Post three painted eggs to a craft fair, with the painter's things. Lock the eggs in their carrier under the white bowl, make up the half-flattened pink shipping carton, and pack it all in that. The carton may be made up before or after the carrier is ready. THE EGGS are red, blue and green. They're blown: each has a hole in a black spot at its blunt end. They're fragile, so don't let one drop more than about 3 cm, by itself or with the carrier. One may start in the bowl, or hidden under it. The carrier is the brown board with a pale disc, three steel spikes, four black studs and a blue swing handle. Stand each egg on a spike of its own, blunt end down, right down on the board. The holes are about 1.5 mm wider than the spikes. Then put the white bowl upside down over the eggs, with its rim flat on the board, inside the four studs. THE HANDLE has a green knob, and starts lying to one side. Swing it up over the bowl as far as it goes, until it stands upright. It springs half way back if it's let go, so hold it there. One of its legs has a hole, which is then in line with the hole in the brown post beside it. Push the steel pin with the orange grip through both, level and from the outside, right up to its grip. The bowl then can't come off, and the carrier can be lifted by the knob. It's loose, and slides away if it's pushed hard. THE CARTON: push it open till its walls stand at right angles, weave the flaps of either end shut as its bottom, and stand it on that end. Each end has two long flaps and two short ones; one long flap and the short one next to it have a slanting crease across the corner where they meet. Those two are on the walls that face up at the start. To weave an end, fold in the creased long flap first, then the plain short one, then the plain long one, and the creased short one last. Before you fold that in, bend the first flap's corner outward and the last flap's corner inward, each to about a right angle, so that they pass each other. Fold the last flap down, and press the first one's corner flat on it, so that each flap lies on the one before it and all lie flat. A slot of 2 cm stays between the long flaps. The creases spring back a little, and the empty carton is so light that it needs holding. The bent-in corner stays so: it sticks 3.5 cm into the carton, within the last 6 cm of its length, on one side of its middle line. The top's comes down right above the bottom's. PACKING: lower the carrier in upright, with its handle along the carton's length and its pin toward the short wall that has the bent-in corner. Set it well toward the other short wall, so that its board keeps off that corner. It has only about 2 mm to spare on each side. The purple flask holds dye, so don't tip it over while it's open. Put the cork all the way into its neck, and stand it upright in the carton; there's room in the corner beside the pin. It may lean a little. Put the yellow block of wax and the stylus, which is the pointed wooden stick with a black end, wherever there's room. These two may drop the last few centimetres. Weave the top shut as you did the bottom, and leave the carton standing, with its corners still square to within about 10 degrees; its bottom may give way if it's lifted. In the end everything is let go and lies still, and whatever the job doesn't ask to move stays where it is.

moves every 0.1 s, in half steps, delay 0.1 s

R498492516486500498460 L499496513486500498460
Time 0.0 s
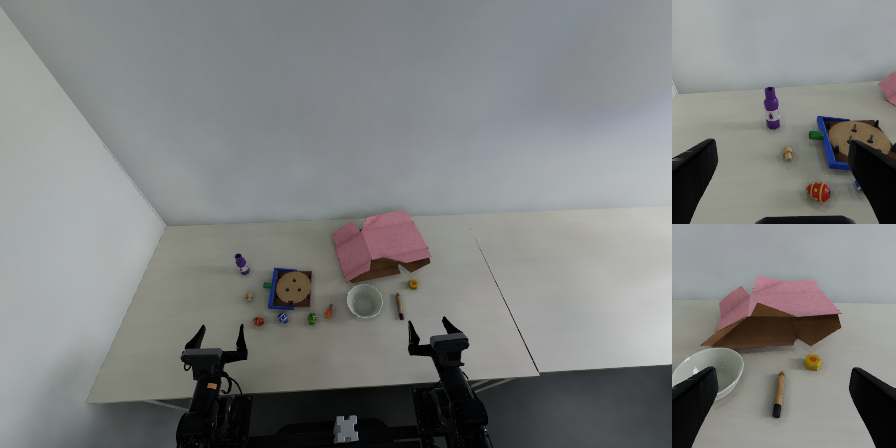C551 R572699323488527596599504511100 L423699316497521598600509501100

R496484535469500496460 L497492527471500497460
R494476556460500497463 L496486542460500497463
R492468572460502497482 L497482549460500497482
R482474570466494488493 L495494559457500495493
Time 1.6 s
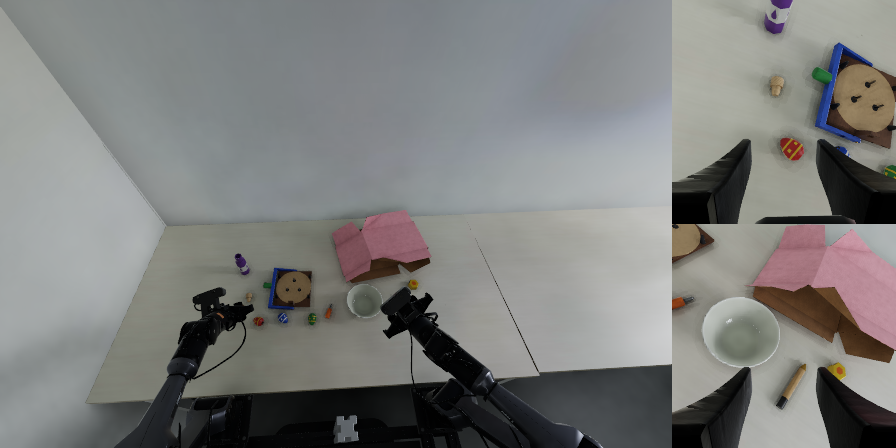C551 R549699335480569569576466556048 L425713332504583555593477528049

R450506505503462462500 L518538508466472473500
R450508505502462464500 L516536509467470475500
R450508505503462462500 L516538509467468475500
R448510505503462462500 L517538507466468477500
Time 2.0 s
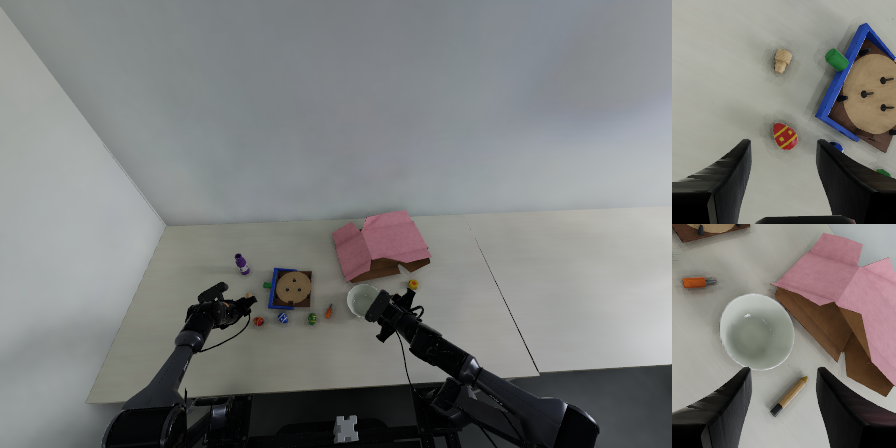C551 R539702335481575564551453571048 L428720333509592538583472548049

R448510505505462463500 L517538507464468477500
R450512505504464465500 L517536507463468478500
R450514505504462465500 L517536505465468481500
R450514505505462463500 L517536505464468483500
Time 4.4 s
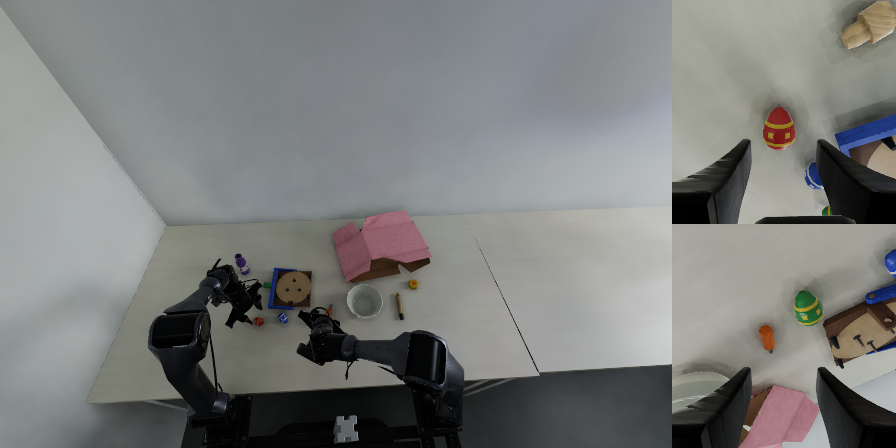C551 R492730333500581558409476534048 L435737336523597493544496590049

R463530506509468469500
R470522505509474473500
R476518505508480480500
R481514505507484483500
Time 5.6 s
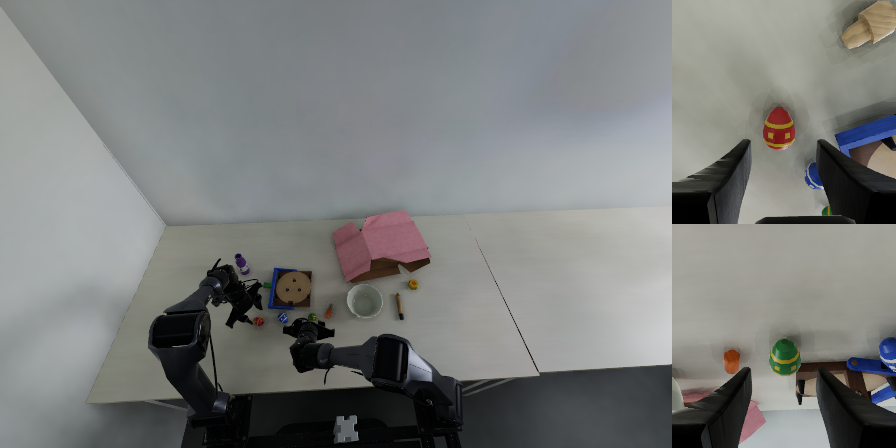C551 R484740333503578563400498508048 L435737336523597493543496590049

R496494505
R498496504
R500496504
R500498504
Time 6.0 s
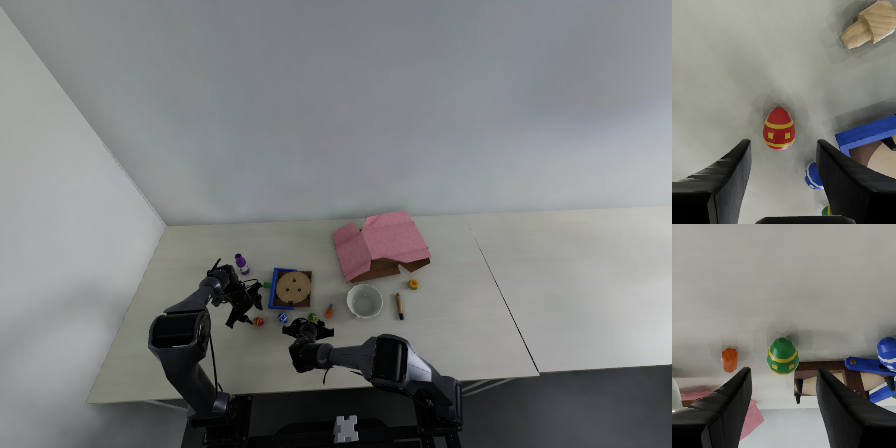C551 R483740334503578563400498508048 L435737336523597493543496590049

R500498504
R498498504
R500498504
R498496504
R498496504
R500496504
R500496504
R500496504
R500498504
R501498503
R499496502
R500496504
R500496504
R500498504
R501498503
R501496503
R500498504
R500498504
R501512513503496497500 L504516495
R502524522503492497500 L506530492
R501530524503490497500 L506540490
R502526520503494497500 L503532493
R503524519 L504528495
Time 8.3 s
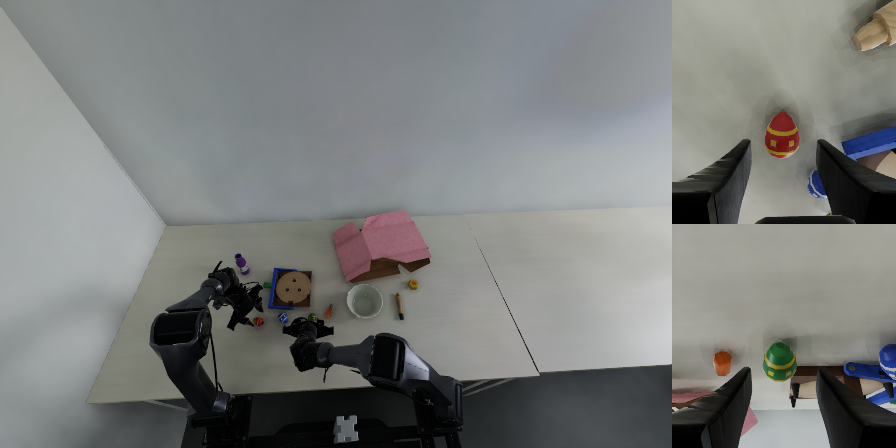C551 R483742336502577564400499504048 L435740335524597492542497591049

R502520516 L506524496
R501520518 L509526495
R501518518 L509524495
R501516518500498500500 L509522495
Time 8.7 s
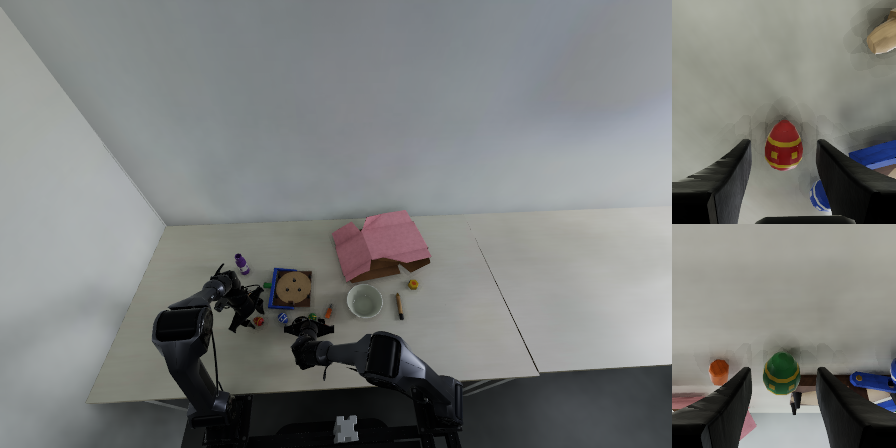C551 R483745338502577564400500504048 L436743334524597493541497591049

R499516517 L506522496
R499514517 L506522496
R499512513 L506516496
R499506508 L506512496
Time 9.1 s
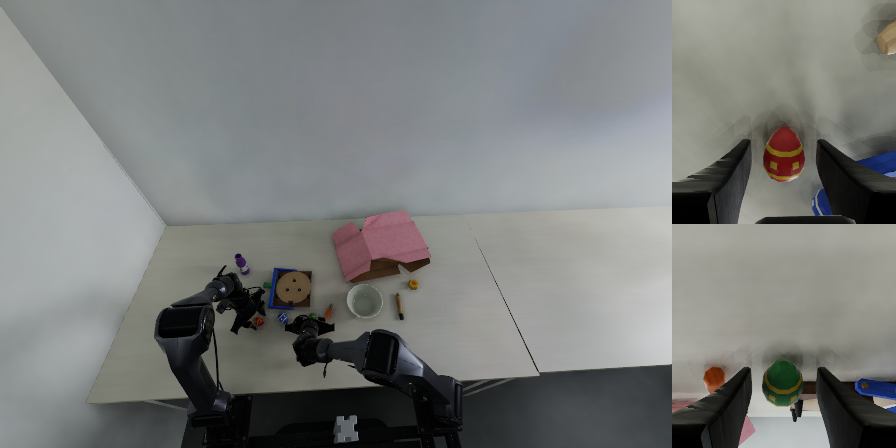C551 R484748340501577564400499503048 L437746334524597493541497591049

R498502506 L504508495
R498502506 L503506497
R498502506 L502506496
R498502506 L502504496
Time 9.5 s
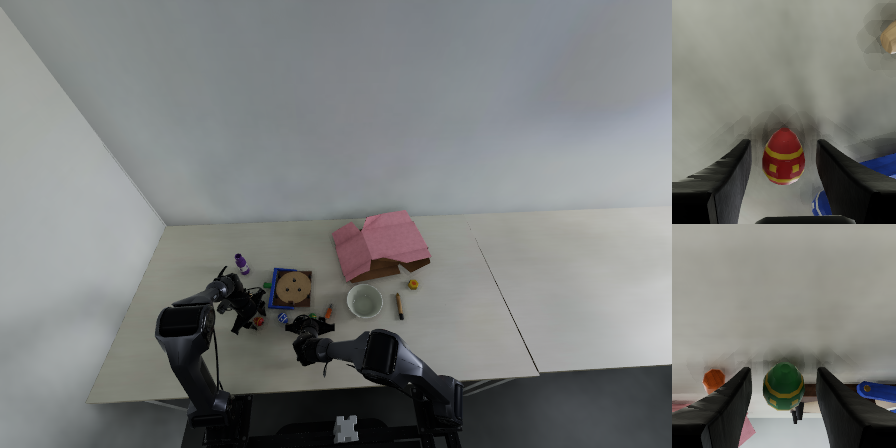C551 R484748340502577564400499503048 L437747334524597493542497591049

R498502506 L503504497
R498502506 L502504496
R498500506 L503504497
R498500506 L502504496
R498500506 L502504496
R498500504 L503504497
R498500506 L502504496
R498500506 L503504497
R498500504 L502504496
R498498504 L502504496
R498498504 L503504497
R498500504 L503504497
R498500504 L502504496
R498498504 L502504496
R498500504 L502504496
R498500504 L503504497
R498500504 L503504497
R498500504 L503504497
R498500504 L502504496
L502504496
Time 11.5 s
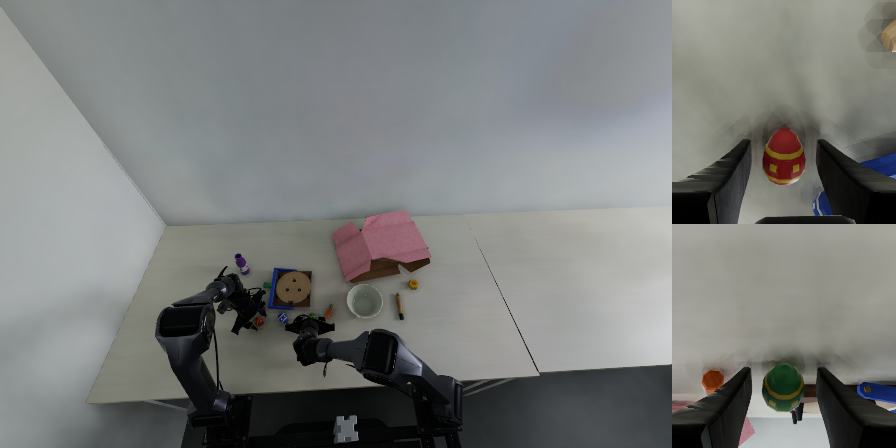C551 R484748340501577564400500503048 L437747334524597493542497591049

R498500504502500501495 L501504498502502501495
R499498502502500501495 L501504498502502501495
R499498502500500500491 L503502499502502501491
R500500500500500500491 L503502499500502500491
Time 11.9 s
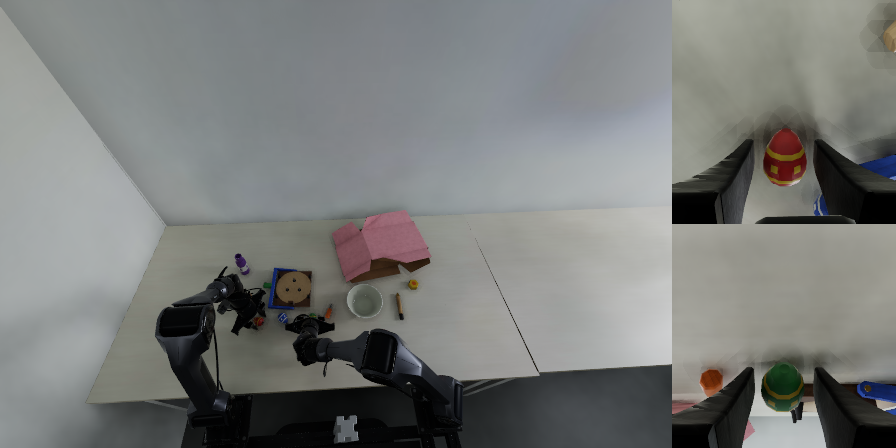C551 R484748341501576565400499503042 L437747334524597493542496591043

R500500500500500500491 L503502499500502500491
R498500499500500500491 L501502498500502500491
R498500499500498500491 L501502498500502500491
R498500499500500500491 L503502499500502500491
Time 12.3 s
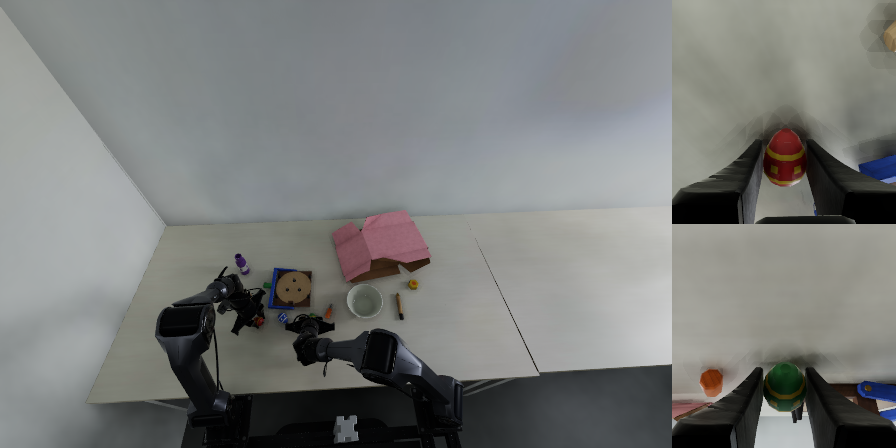C551 R484748341501576565400499503030 L437747334524597493542496591031

R500500500500500500495 L503502499500502500491
R500500500500500500495 L501502498500502500495
R501500498500500500495 L503502499500502500495
R501500498500500500505 L503502499500502500495
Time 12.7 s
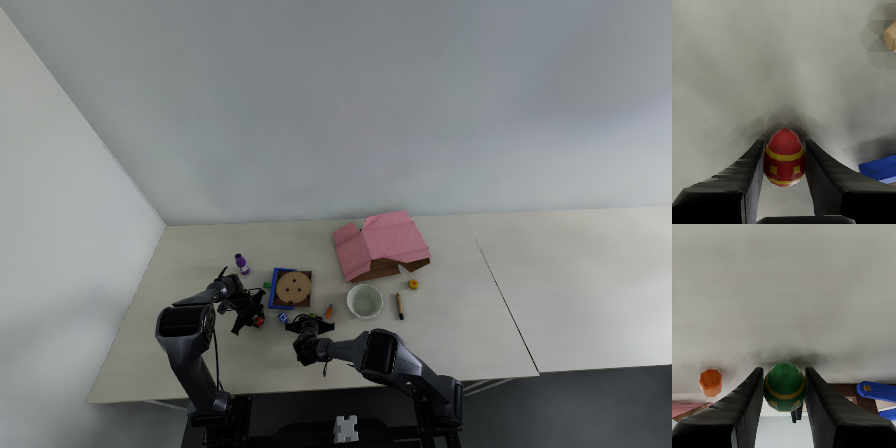C551 R483748341501576565400499503030 L437747334524597493542496591029

L501502498500502500505
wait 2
L503498499500486500500
L503494499500470500500
L501494498500456500500
L500494500502450501500
L499494502502448501500
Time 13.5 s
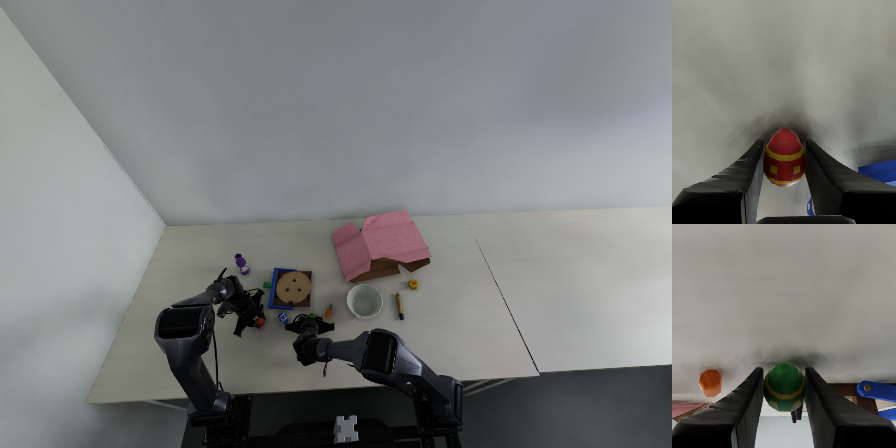C551 R483748341501576565400499503030 L438747333524597495529498596029

L498494506504448500500
L496494505504448500500
L496496505504448500500
L498496506504448502500
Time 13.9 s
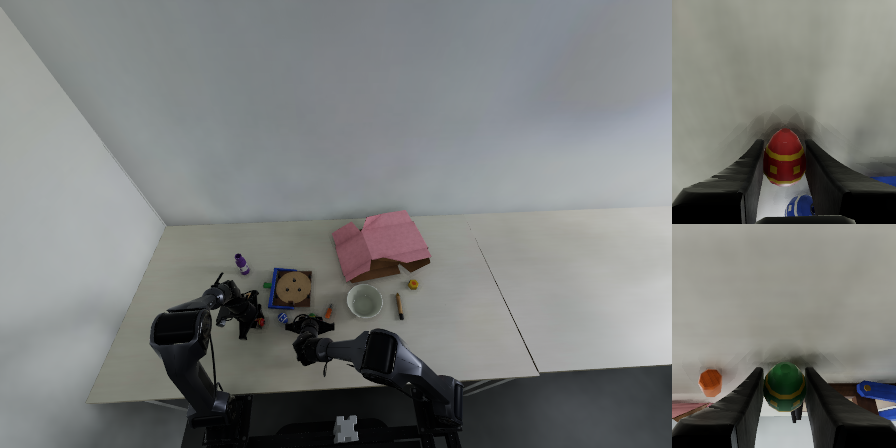C551 R483748341501576565400499503030 L438747333525597502502498600030

L497496507502448501500
L495496507502448501500
L496496505504448500500
L496500505504448500500
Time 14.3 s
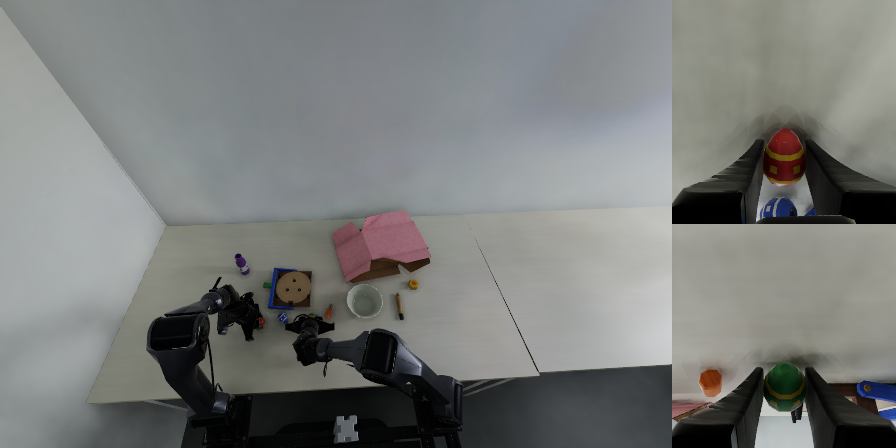C551 R483748341501576565400499503030 L438747334523597508475498597030

L496502505504450502500
L496502505502464501500
L496502505504480502500
L497502503504492502500
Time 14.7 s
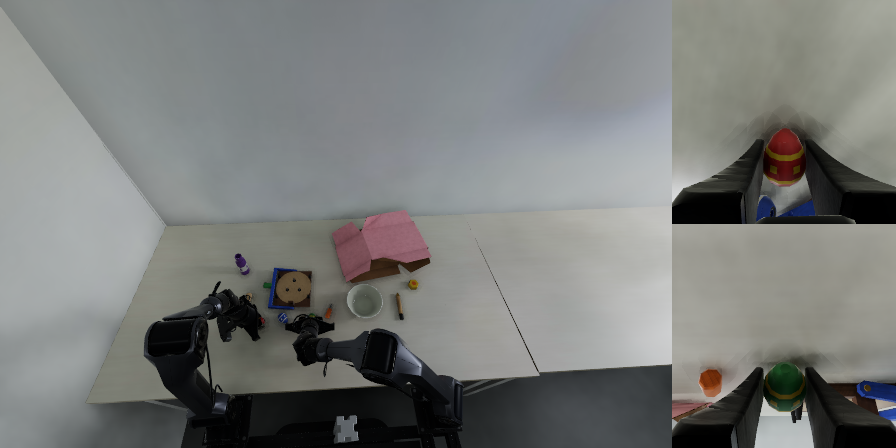C551 R483748341501576565400499503030 L439747334521597513452498588030

L497502503
L497502503
L497502503
L497502503
L497502503
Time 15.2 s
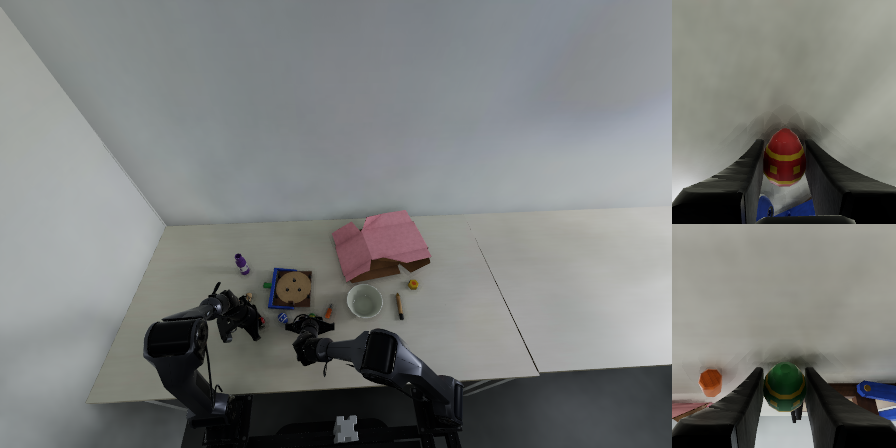C551 R484748341501576565400499503030 L439747334521597514451498587030

L497502503
L497502503501500503519
L497502503501500503519
L497502501501500503512
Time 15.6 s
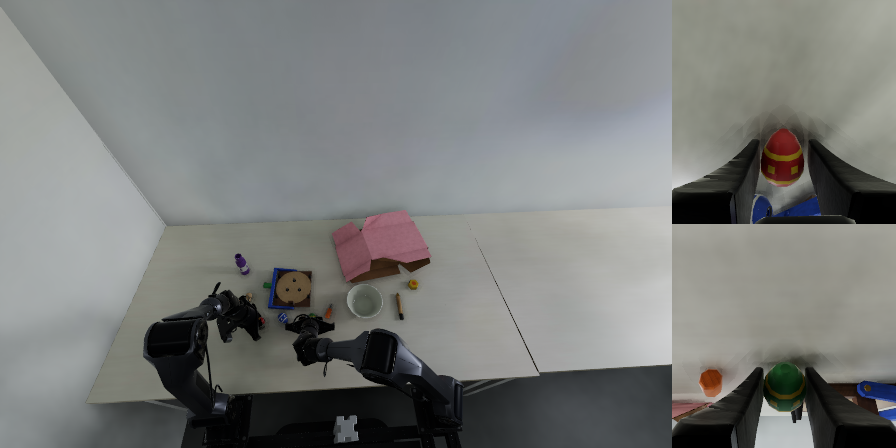C551 R484748341501576565400499503030 L438747335520597515451497587041

hold
hold
hold
L500502496
L502498496502504486500
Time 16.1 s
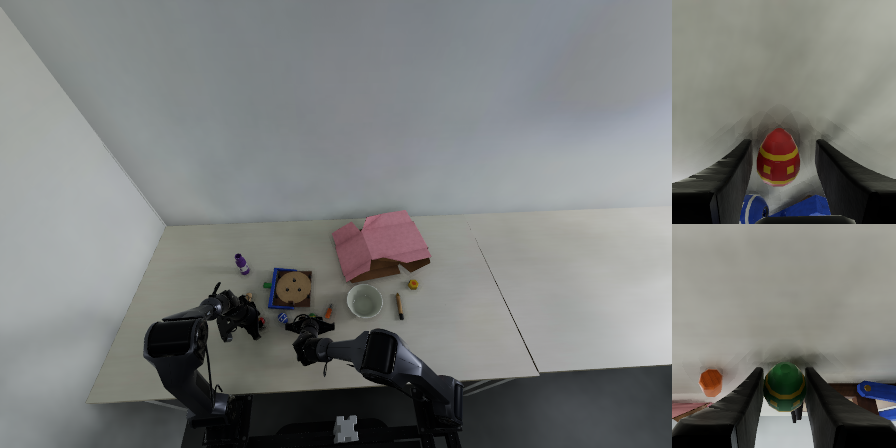C551 R484748341501576565400499503030 L438747335520597516450496587048

L503494497503508471500
L505494498511510459500
L510494498513508453500
L512494498521504455500
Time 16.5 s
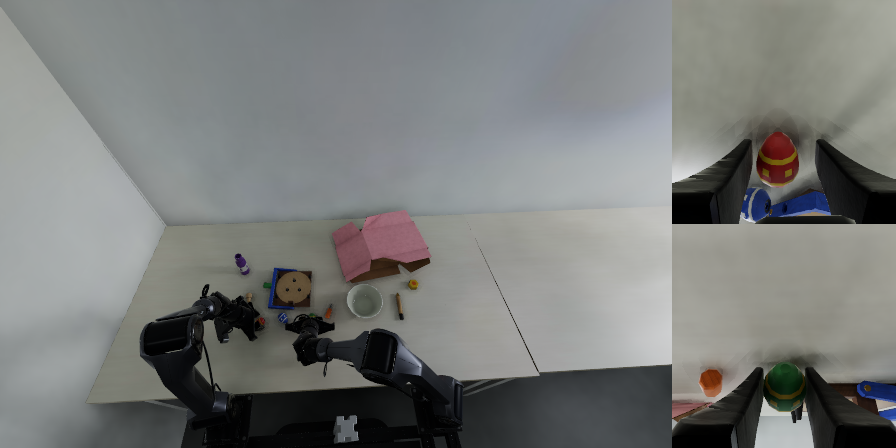C551 R484748341501576565400499503030 L438747335533593518453500588048

L513494501525500454500
L512496503530496458500
L510498506535492463500
L508498506526492474500
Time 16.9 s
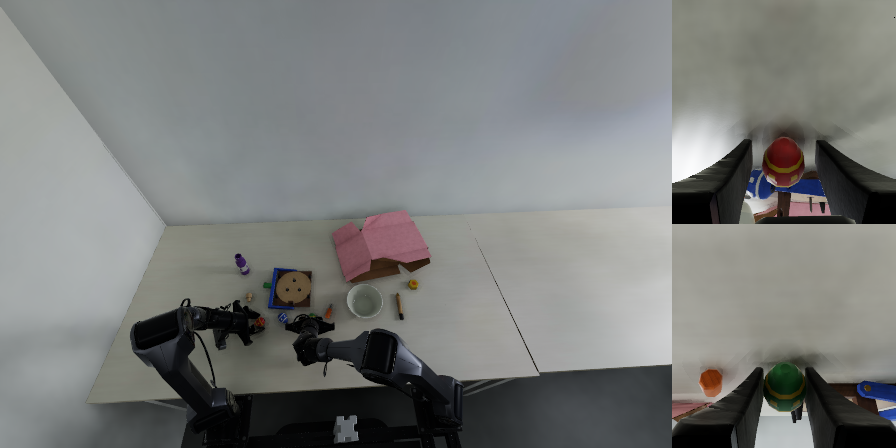C551 R484748341501576565400499503030 L439747334553580529452500588048

L507498505514496486500
L505498504505498493500
hold
hold
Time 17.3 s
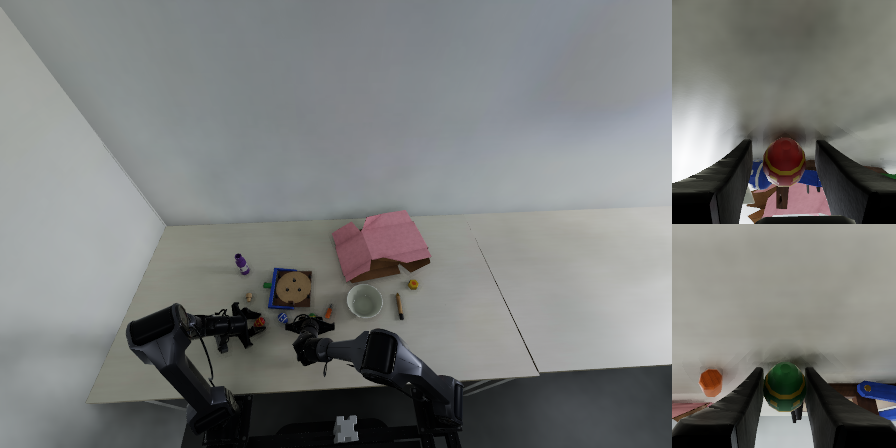C551 R484748341501576565400499503030 L440746335558573536450497587048

L507498505
L511498509502496496500
L515496511
L514496508
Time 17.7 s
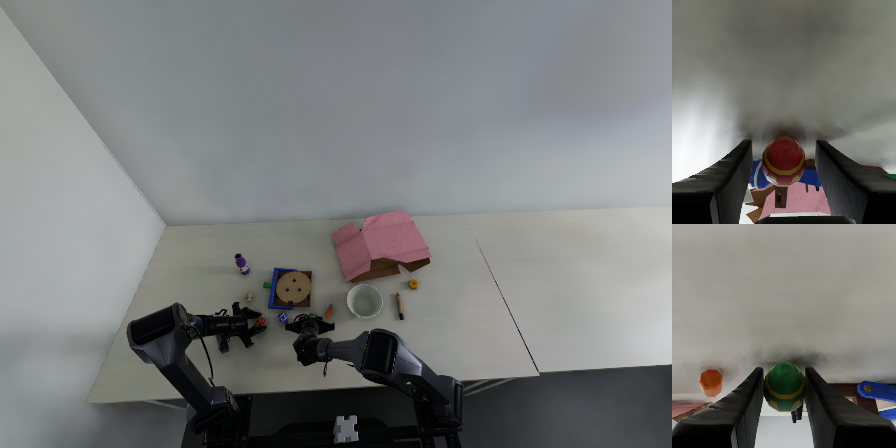C551 R484748341501576565400499503030 L441746336559572537449497586048

L508498506
L503498503
hold
hold
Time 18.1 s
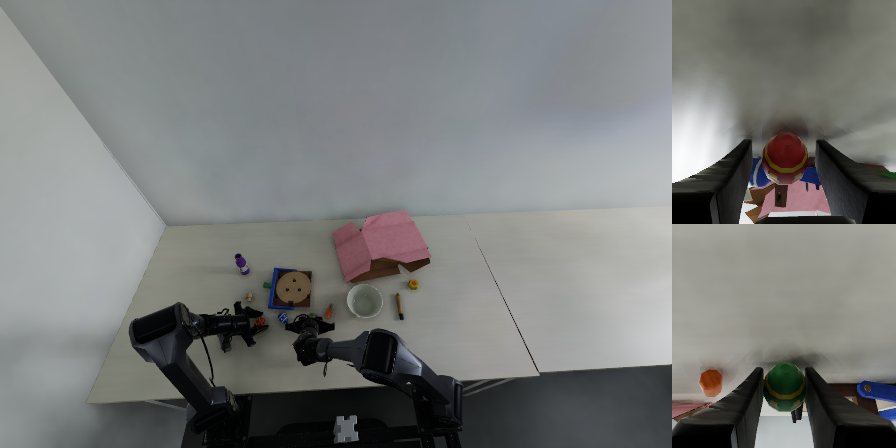C551 R484748341501576565400499503030 L442746336559572537449497586048

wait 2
L501498503500498500495
L501498503500498500495
L500498500500500500491
L500498500502500501491
L499498502502500501491
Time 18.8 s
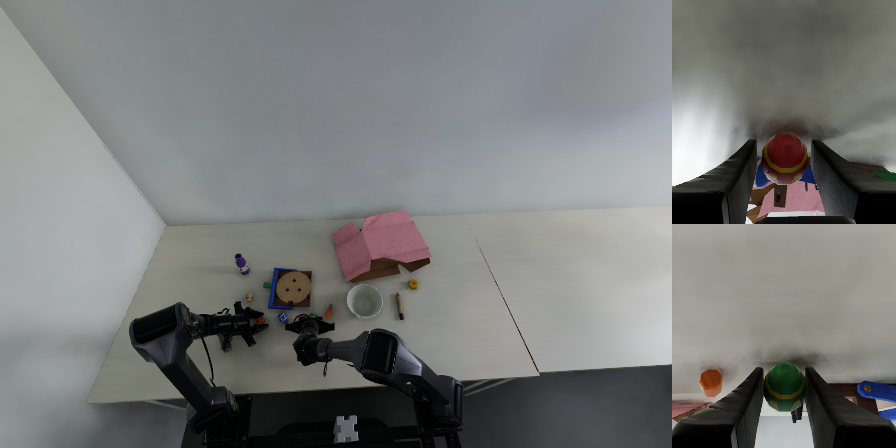C551 R484748341501576565400499503030 L442746336559572538448497586037

L499498502502500501491
L499498502502500501491
L499498502502500501491
L499498502500500500491
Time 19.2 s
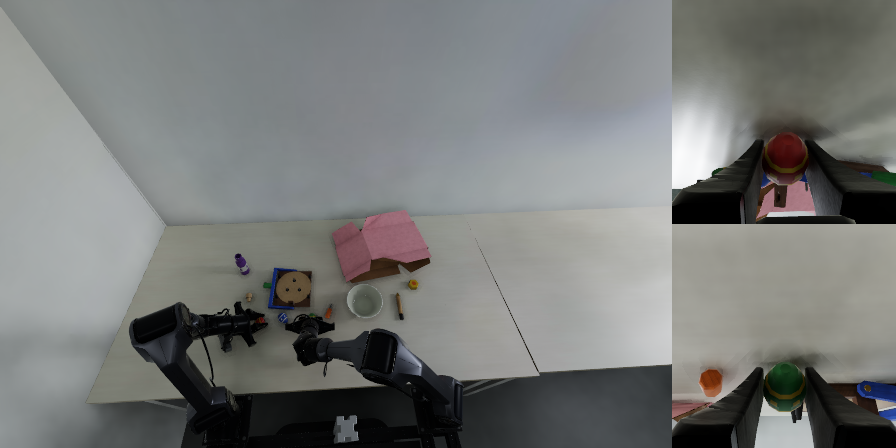C551 R484748341501576565400499503030 L442746336559572538448497586030

L499498502500500500495
L499498502500500500495
L499498502502500501495
L499498502502500501505
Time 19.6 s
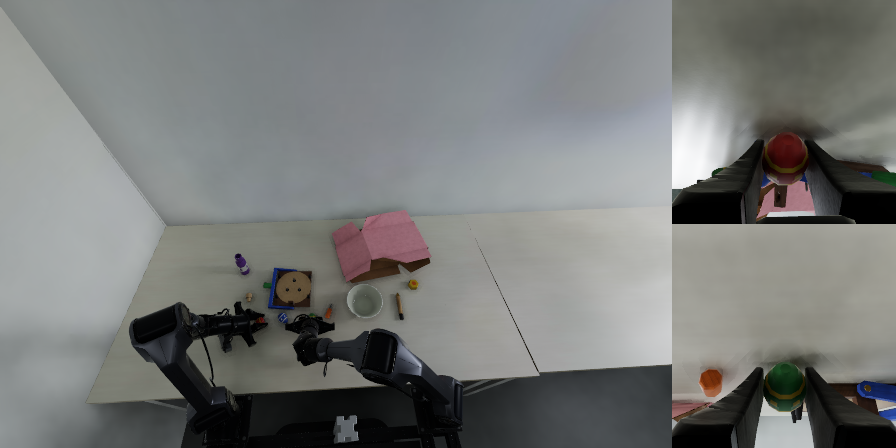C551 R484748341501576565400499503030 L442746336559572538448497585030

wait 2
R500464500 L497470492500506506500
R500430500 L495440485501512513500
R502404501 L491452475499520523500
R501396503 L489480469499526530500
R498416504 L488500476500520526500
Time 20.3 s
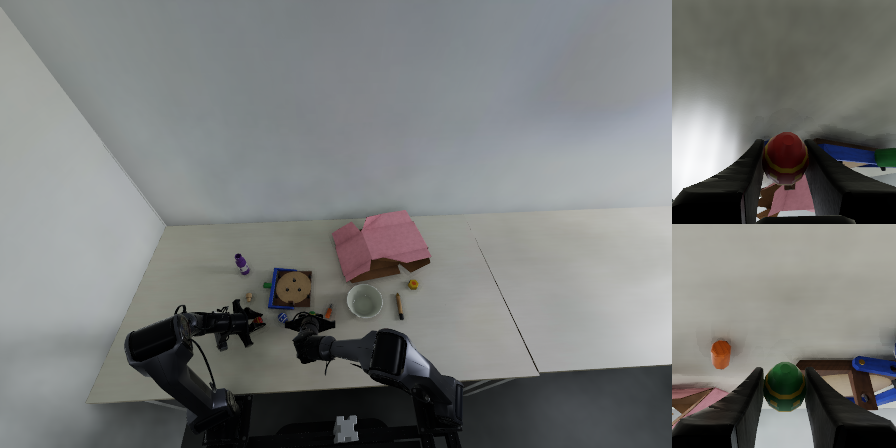C551 R484740340501577564400499502030 L442740333555576534455493589030

R496446505 L478506480502522531500
R496472505 L473508480504526536500
R494484504 L468508478505530541500
R494484504 L463508480507530542500
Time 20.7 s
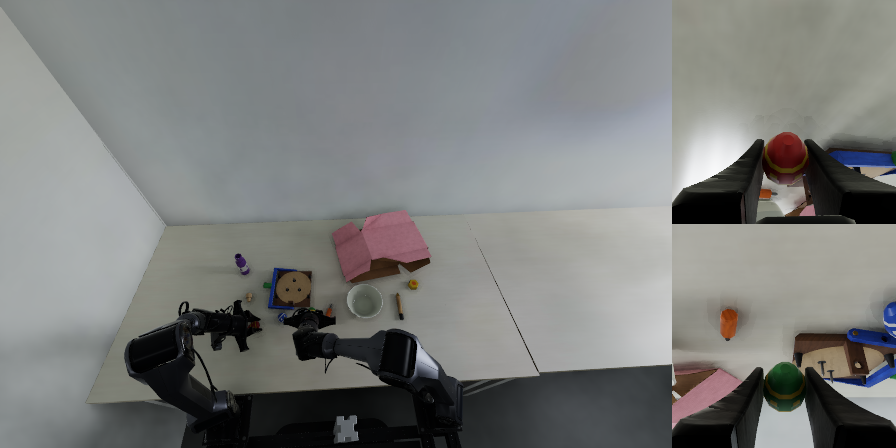C551 R484733340501577564400500502030 L439742329546584528469486594030

R493484506 L460506488508528542500
R493484506 L457504493510528543500
R493484506 L455500503513530542500
R493484506 L455498509515530543500
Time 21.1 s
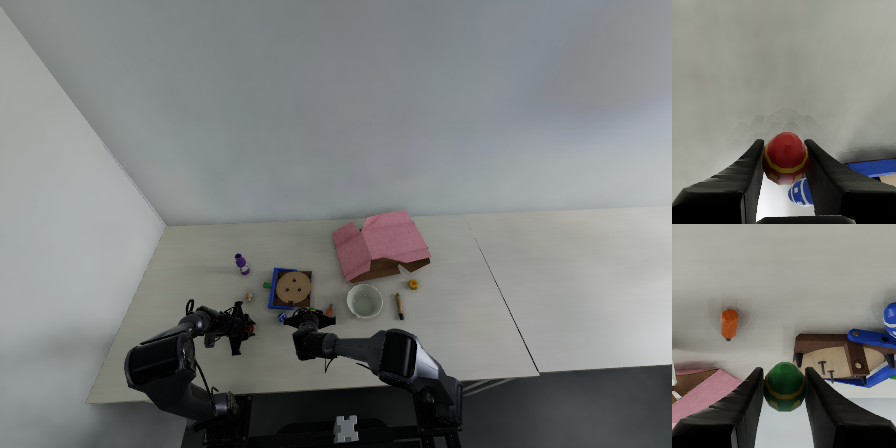C551 R484733340501577564400500502030 L432743327528593525493476597030

R493484506 L457492519517530542500
R494488504 L459488526518530540500
R497492503 L464484535521532537500
R499496502 L469480543524532536500
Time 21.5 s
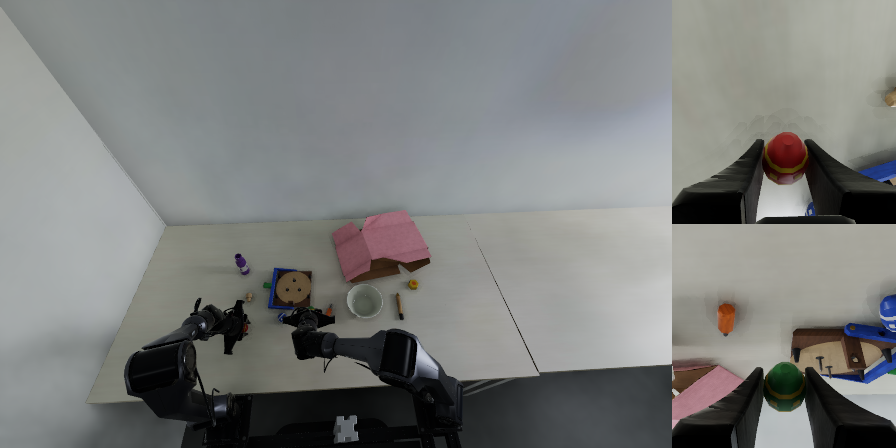C551 R484731340501576564400499502030 L427743328516595527513470595030

L476474553529534534500
L483470558530534532500
L490466561531536530500
L496464563531538530500
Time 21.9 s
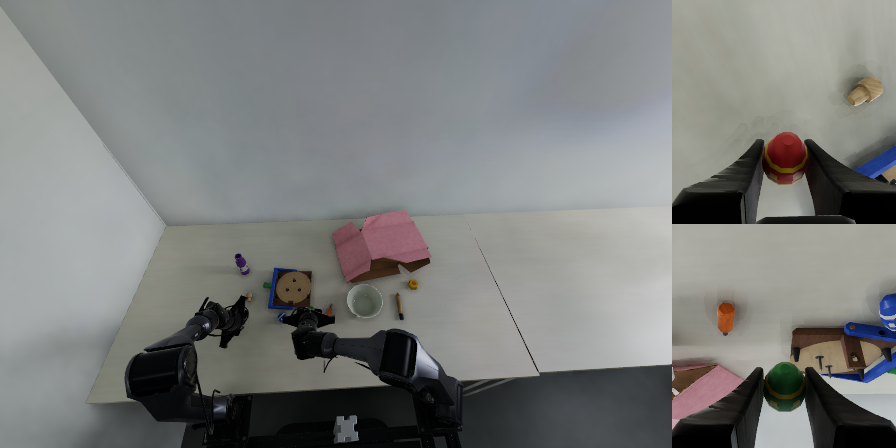C551 R484731340501576564400499502030 L424741335505592538537463585030

L502462568532540528500
L505460571533542529500
L510458576533542529500
L514458575532540528500
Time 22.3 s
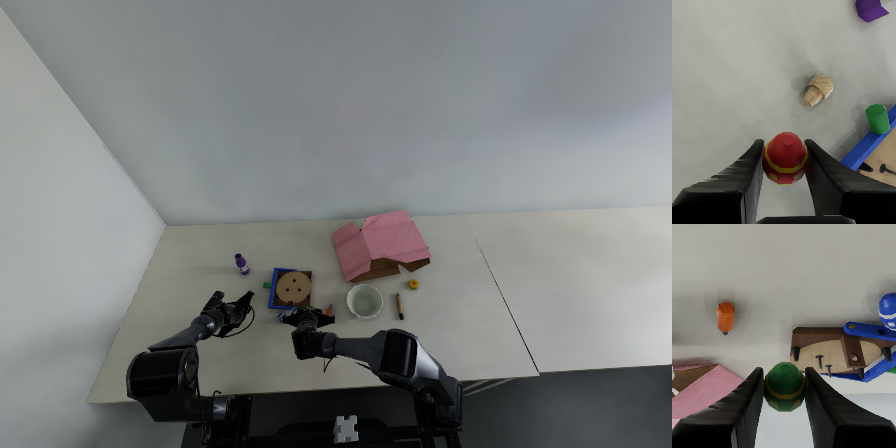C551 R483731340501576565400499502030 L425738342503588548558459571030

L515462569529534525500
L514468560525532523500
L515472554523528523500
L515474552521528522500
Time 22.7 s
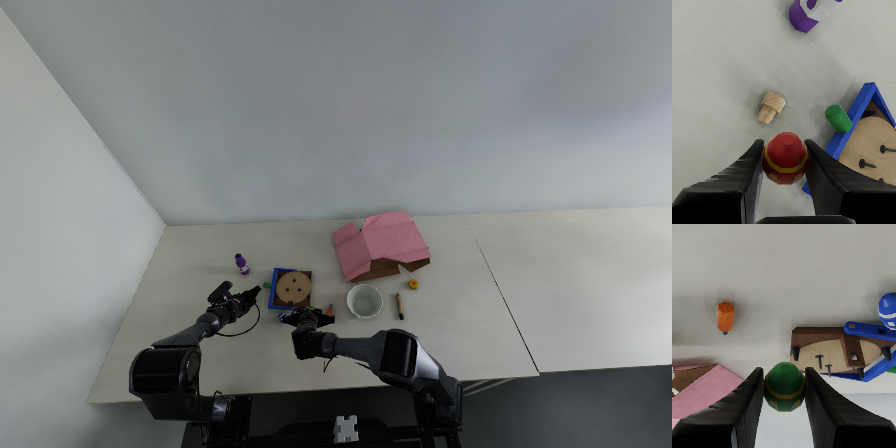C551 R483731340501576565400499502030 L428734351503581559575459552030

L519472558524530525500
L525470565525534528500
L530468569528536531500
L534470570528536531500
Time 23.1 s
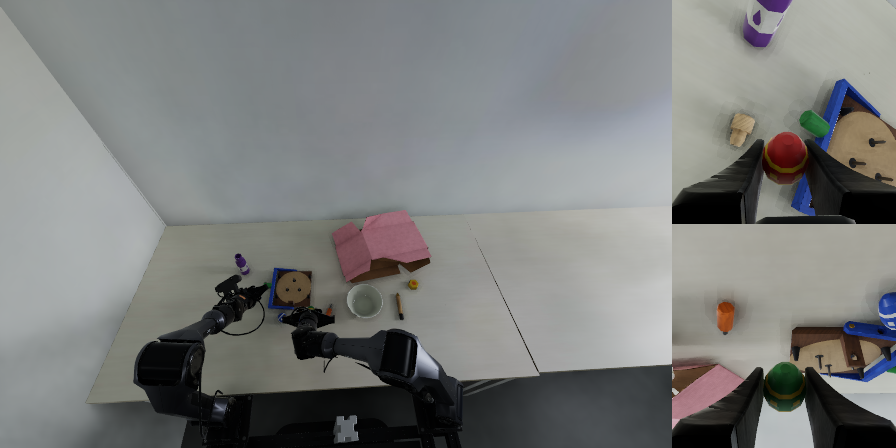C551 R483731340501576565400499502030 L432731359505575566589466532030

L538472570528536531500
L541474569529536529500
L550478566529538529500
L558480565528540527500
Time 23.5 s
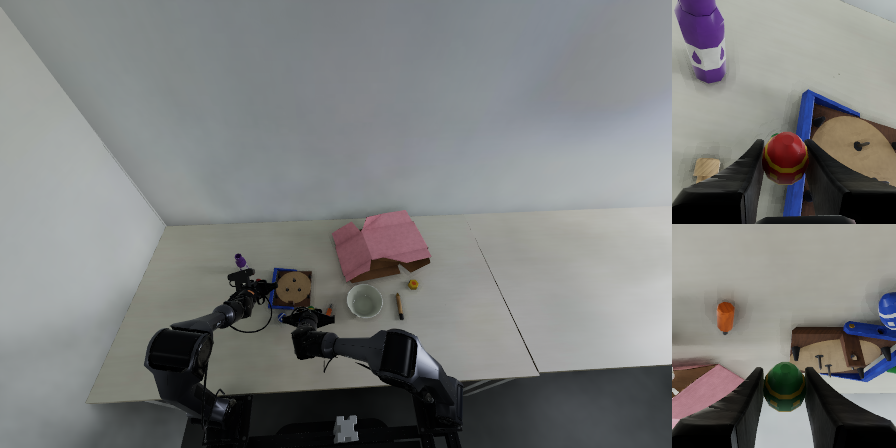C551 R483731340501576565400499502030 L437730366507569572596476513030

L572482562529542525500
L580486559528544522500
L558484543522532515500
L561488536520530510500
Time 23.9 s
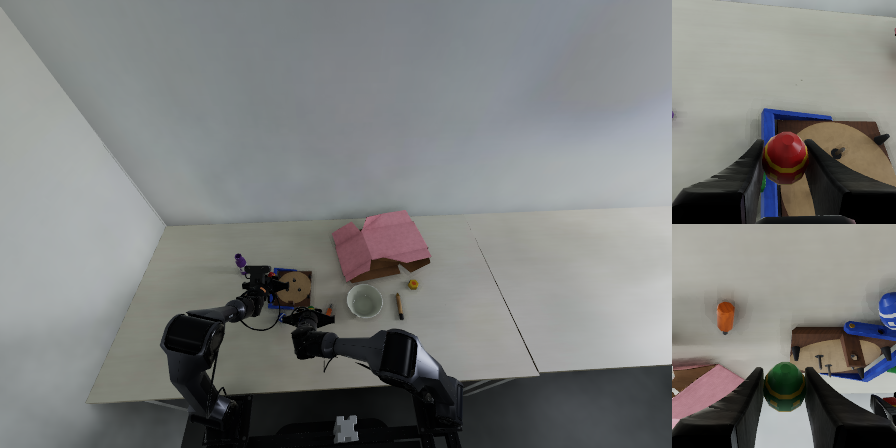C551 R483731340501576565400499503030 L447731374515562577599489489030

L565492531518530508500
L569494531519530506500
L559500524516526504500
L545502521514520502500
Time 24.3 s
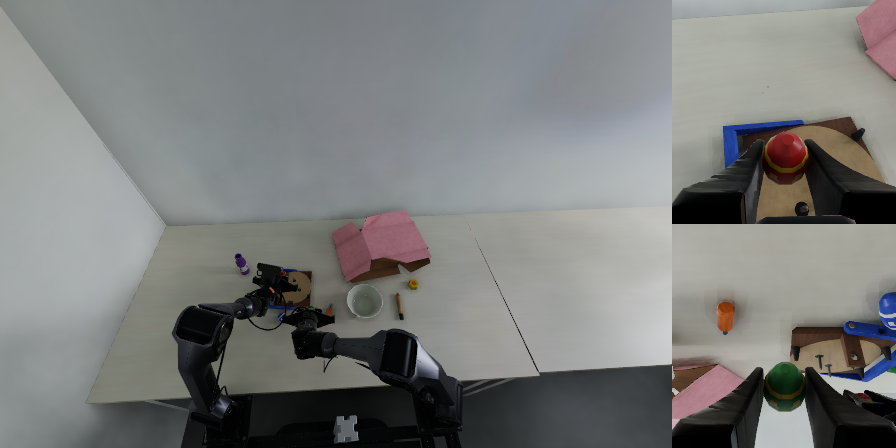C551 R483731340501576565400499503030 L457733377525559577596496471030

L535504519512514498500
L532502517512512498500
L527498518510510498500
L525496517510508498500
